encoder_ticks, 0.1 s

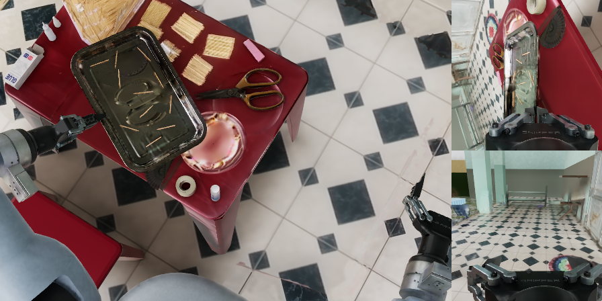R joints -73 82 33 116 6 -25 -6, 547 -221 158, 96 11 -24, 12 -99 2, 103. L joints 98 35 23 -114 4 10 -62, 316 445 117, 77 -26 -58, -45 42 -79, 7. Camera 122 26 1210, 23 14 -96, 52 -85 0
1214,2980,2420,3369,2120,1767,1979,103,3161,2449,2310,747,2097,2161,1343,7

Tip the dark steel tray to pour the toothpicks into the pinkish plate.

1214,2980,2420,3369,2120,1767,1979,103,3166,2522,2261,772,2122,2128,1391,0
